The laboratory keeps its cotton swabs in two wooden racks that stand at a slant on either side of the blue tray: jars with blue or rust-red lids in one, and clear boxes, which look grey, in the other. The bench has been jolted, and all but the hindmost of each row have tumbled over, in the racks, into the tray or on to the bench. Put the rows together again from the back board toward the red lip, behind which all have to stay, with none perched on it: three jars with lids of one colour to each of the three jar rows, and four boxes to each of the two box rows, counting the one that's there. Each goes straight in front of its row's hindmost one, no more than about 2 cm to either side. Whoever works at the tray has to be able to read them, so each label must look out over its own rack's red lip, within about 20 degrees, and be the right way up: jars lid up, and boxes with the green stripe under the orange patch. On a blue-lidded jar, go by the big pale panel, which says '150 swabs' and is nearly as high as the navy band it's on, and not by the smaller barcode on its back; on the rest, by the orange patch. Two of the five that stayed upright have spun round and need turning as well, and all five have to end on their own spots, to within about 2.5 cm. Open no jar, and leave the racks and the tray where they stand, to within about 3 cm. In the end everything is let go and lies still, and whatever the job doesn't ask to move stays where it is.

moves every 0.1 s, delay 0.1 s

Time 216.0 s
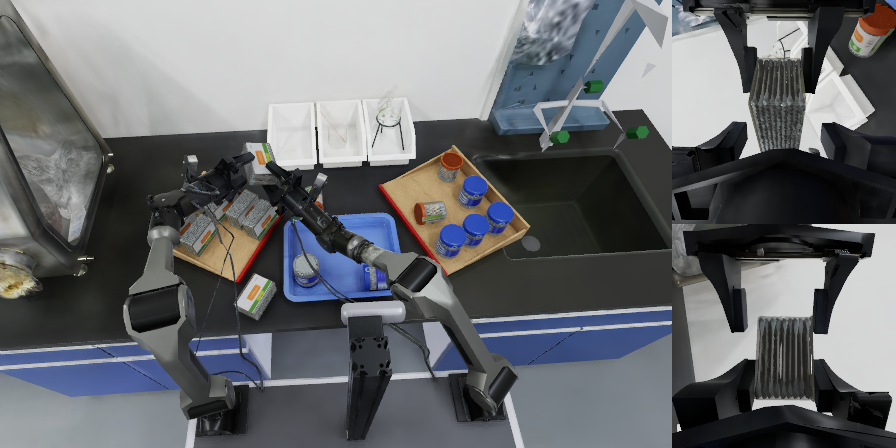C556 R457690417429473565537407502046 L448689418559527576463593496072

L507497508
L507497508
L507496508
L506496506
L504495503
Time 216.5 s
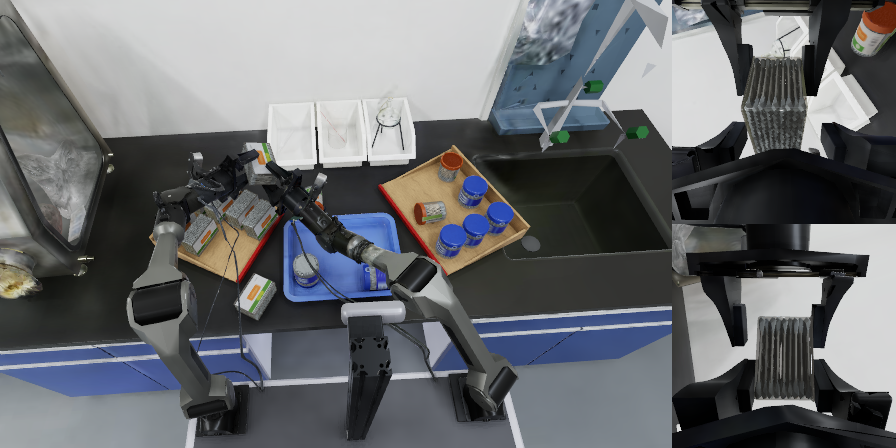C556 R457690417429473565537407502046 L449690420559527576463593496072

L503494502
L503494502
L503494502
L503494502
L502495501
L501496500501500500460
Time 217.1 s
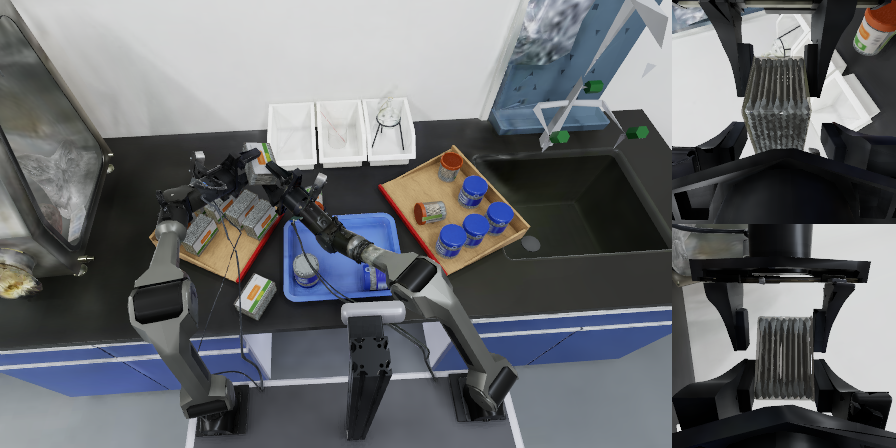C556 R457690417429473565537407502046 L450690421558527577462593496072

L500497500501500500460
L500497500501500500472
L500498500501500500484
L500499499500500500484
L500499499500500500484
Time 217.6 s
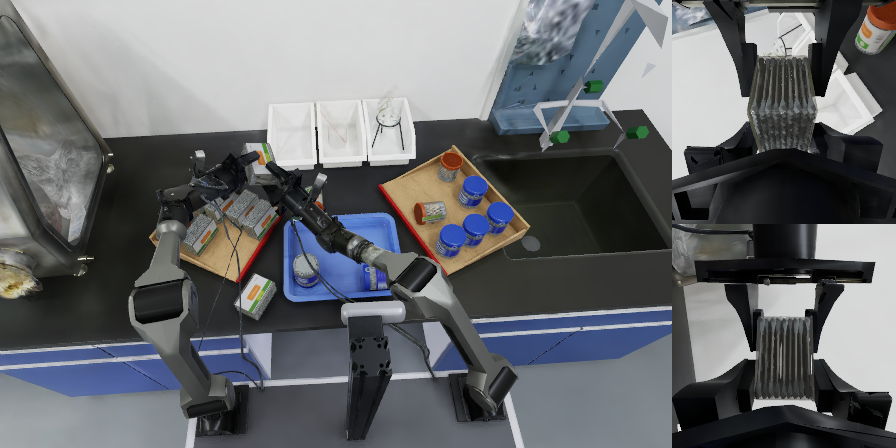C556 R457691417429473565537407502046 L450690421558526577462593497045

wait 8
R501499500500500501527
R501499500500500501527
R500500500500500501518
hold
hold
